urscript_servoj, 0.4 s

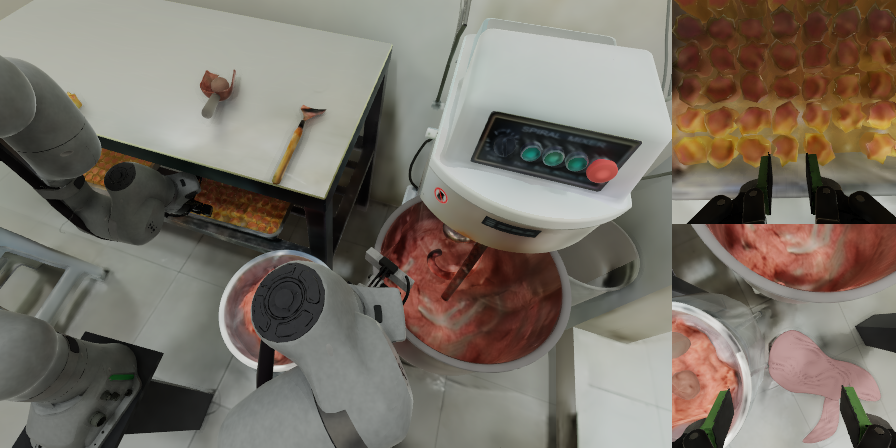R joints -19 -56 84 -132 42 110 68, 189 -53 762, 22 -21 -95, -48 -87 8, 88. L joints 7 35 -2 -148 5 206 4, 491 494 513, 39 -2 -92, -5 -100 0, 31. Camera 40 -43 1353, 51 12 -85, 24 -97 0
servoj([-0.3243, -0.9810, 1.4599, -2.2963, 0.7313, 1.9248, 1.1791]) # right
rq_move(0) # right
servoj([0.1171, 0.6179, -0.0335, -2.5906, 0.0911, 3.5908, 0.0673]) # left
rq_move(165) # left

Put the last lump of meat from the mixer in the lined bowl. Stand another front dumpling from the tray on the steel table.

servoj([0.1132, 0.6865, -0.0301, -2.5394, 0.0900, 3.6089, 0.0711]) # left
rq_move(163) # left
